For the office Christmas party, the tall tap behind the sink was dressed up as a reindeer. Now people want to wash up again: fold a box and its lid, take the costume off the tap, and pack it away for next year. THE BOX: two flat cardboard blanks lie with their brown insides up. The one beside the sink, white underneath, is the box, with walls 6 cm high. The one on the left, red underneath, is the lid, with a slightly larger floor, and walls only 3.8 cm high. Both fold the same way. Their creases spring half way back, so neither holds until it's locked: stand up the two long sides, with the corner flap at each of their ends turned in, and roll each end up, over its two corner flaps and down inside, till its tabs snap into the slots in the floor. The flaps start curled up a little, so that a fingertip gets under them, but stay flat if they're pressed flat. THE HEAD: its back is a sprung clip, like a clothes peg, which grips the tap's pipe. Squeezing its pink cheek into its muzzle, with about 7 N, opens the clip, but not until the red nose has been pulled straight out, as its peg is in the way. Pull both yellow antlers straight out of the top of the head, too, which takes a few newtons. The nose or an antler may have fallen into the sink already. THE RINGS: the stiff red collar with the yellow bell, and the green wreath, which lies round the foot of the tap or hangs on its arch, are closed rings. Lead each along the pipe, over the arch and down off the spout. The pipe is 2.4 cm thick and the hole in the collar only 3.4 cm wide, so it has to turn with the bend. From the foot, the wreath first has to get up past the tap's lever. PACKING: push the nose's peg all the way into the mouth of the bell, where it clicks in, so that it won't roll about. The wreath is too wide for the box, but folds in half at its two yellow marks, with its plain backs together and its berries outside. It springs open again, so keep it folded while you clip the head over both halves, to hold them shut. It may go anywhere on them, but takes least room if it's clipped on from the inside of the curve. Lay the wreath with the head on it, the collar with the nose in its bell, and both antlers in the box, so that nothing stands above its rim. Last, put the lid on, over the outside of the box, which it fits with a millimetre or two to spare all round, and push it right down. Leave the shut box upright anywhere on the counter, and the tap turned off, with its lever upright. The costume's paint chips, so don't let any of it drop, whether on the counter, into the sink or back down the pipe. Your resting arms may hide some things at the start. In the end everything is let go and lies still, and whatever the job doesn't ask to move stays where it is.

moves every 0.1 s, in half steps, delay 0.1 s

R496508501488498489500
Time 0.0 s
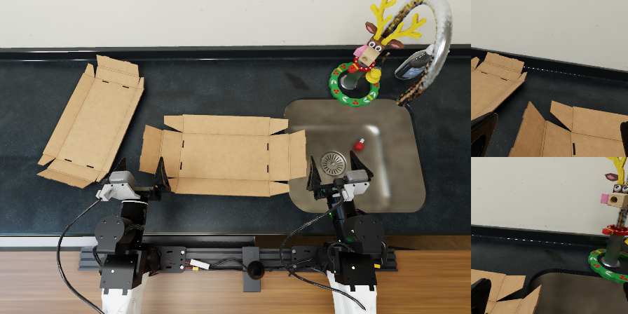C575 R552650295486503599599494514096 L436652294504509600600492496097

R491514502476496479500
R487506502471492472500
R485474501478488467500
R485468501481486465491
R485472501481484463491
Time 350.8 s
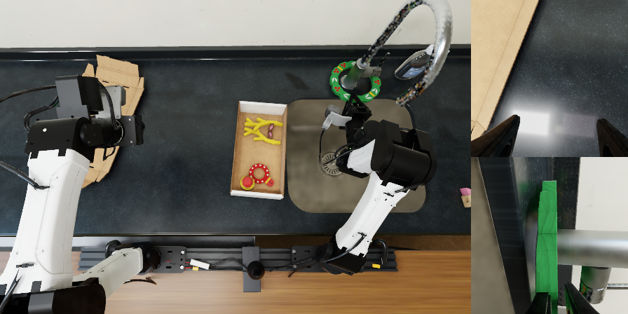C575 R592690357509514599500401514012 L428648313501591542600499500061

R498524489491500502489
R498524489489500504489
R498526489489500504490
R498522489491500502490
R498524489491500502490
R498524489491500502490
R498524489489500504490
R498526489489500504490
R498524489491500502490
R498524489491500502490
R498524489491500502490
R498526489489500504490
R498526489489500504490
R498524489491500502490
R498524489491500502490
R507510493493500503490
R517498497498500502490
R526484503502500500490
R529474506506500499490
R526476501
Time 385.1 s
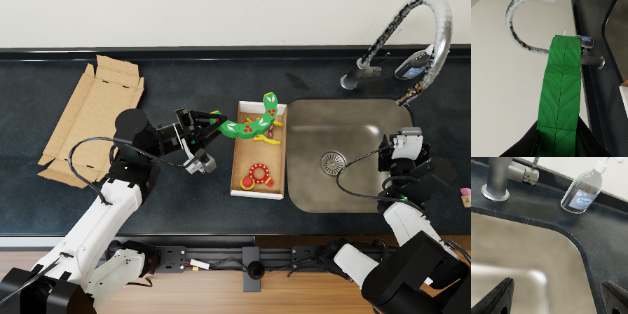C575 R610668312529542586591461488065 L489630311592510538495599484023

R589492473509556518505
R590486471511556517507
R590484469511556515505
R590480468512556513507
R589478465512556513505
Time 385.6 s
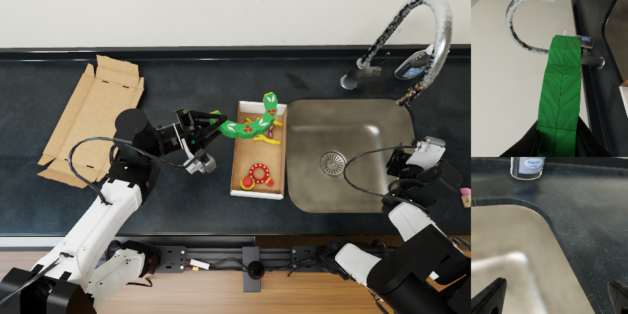C575 R622672305548546575588473460075 L489630311592510538495599484023

R586480460514556511508
R583482456514556511506
R577484453512556511507
R575482452513558509505
R574482448515558507500
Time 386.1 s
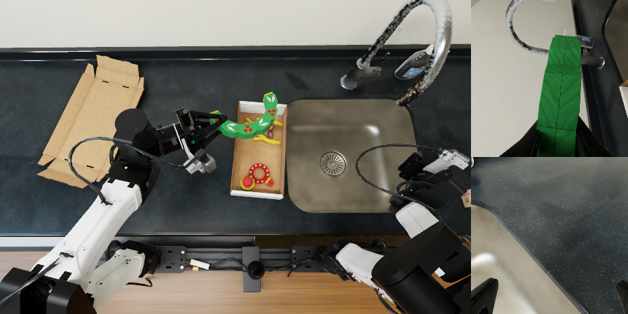C575 R635674294567550555570484430088 L489630311592510538495599484023

R573484444515558507500
R571486441513560505500
R569484441514558503500
R567488440514558501500
R563490441515554499500
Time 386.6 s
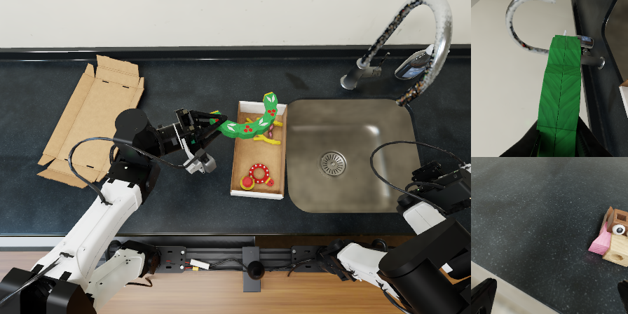C575 R644676283577553535546492411088 L489630311592510538495599484023

R552488456513544498500
R547490469509534496500
R545490481509526494500
R542494484507522493500
R537492487506518491500
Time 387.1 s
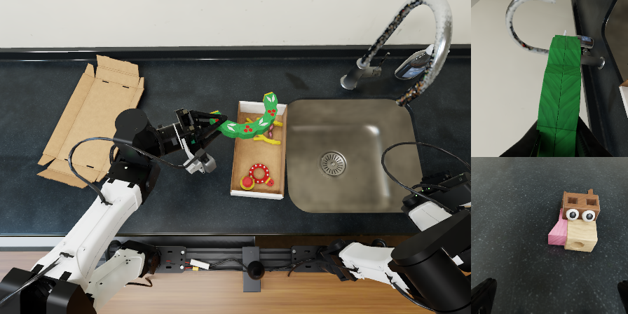C575 R650681275582555518524497403088 L489630311592510538495599484023

R536486493506516491500
R534486495504514491500
R532484494504514493500
R532484494504512493500
R534484493504512491500
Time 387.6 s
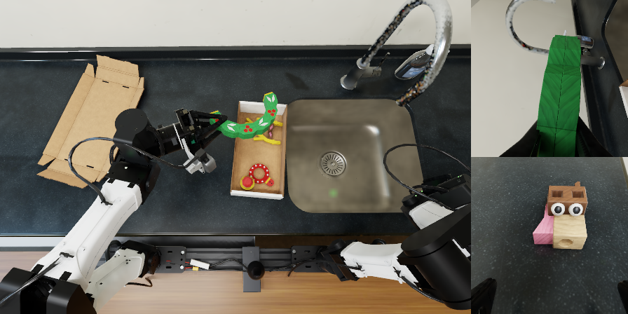C575 R652684273583554514518498402088 L489630311592510538495599484023

R531482496504510491500
R526480501504508493500
R524474503504506493500
R524472505504506493500
R524474505502506492500
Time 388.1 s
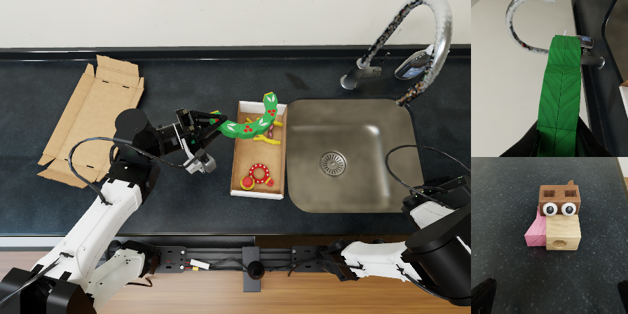C575 R653685272583554512515499401088 L489630311592510538495599484023

R522474504502506492500
R522476504502504492500
R520476504502504492500
R520476504502504492500
R520478504502504492500
R520478504502504492500
R520478504502504492500
R520478504501504494500
R520478504501504494500
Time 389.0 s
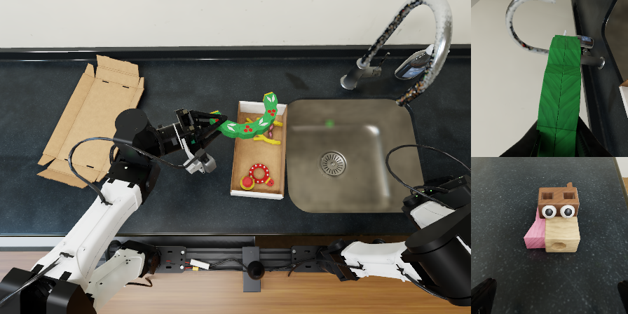C575 R654684272584553512515499401088 L489630311592510538495599484023

R518480504501504494500
R514484503
R514486503
R514486503
R514484503
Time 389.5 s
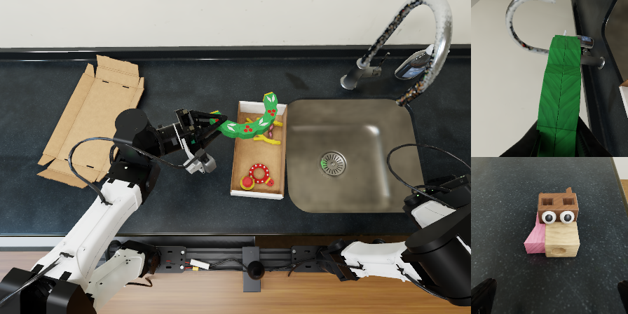C575 R655683272584553512514499401088 L489630311592510538495599484023

R514486503
R514484503
R514486503
R514486503
R514486503
R514486503
R538498506
R554512505501504496500
R557524501500504498500
R546522503
R539514508
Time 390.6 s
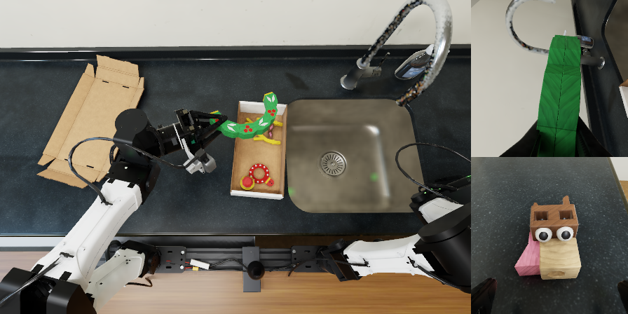C575 R662686272585552509510500401088 L489630311592510538495599484023

R534508511
R524506513
R518506512
R516504511500494500500
R518504510
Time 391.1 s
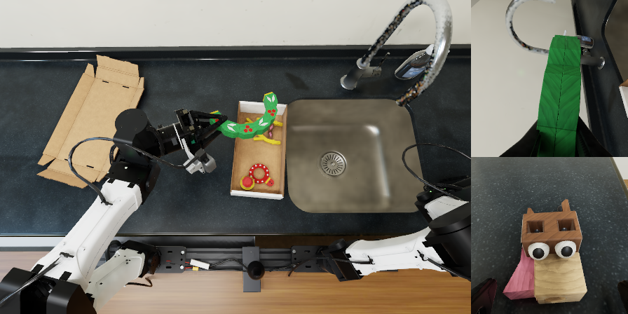C575 R668689272585551508509500400088 L489630311592510538495599484023

R518504510
R518508510500494500500
R516508511498494500500
R512504511498494500500
R506498509498494498500
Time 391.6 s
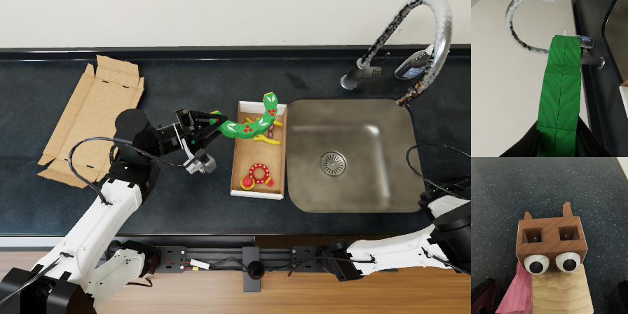C575 R671691272585552507508501400088 L489630311592510538495599484023

R504496509500494498500
R502498509498494500500
R502500509498494500500
R502500509498494500500
R502500509498494500500
R502500509498494500500
R502500509498494500500
R503500507500494500500
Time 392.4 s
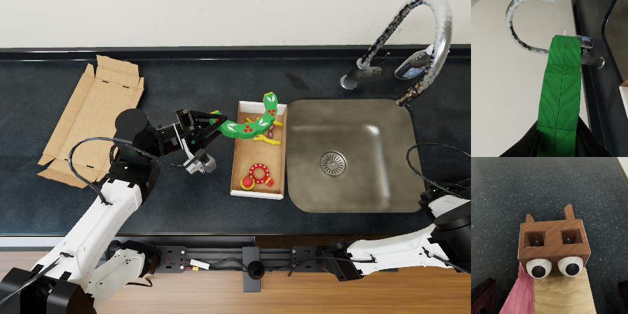C575 R671691273585551508509501400088 L489630311592510538495599484023

R501498504
hold
hold
hold
R503498496500500500494
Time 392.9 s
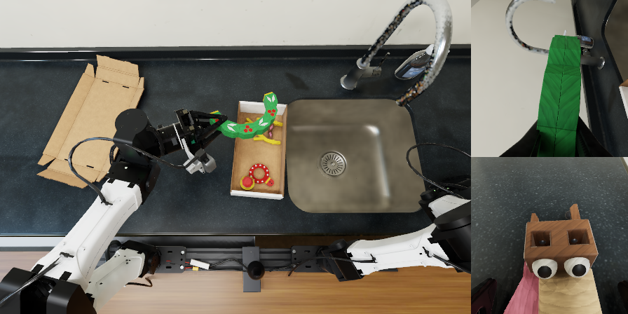C575 R671691273585552510511501401088 L489630311592510538495599484023

R501498494500500500494
R502496492500500500488
R502496490500500500488
R500496490500498498488
R500496490500498498488
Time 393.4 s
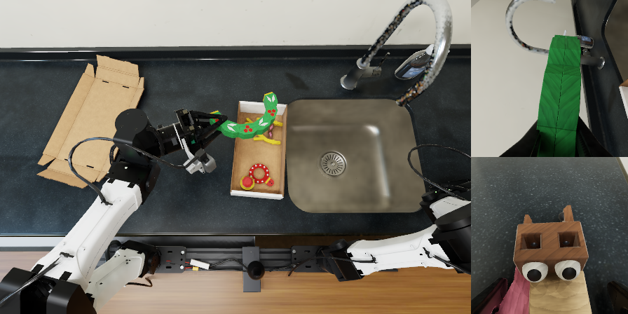C575 R672691272585551509510501401071 L489630311592510538495599484023

R495498493498498500488
R493504494498500502488
R491504494498500502488
R491504494500502502488
R491504494500502502488
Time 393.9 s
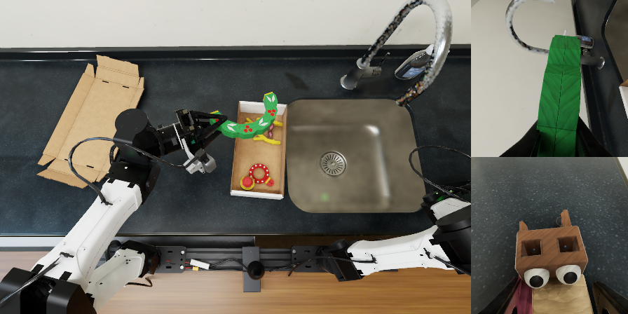C575 R673690272586550511512501401050 L489630311592510538495599484023

R491504494500500502488
R491504494498500502488
R491504494498500502488
R491504494500502502488
R491504494500502502488
